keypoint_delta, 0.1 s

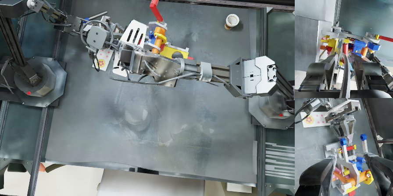R -60 667 300, -21 79 57, 40 -46 79, 48. L -56 807 378, 96 1 -29, 7 -98 20, 24. Camera 919, 1 98 19, 100 -1 0

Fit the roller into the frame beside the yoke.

R500500500498502496502498504 L503498499499494499499503497
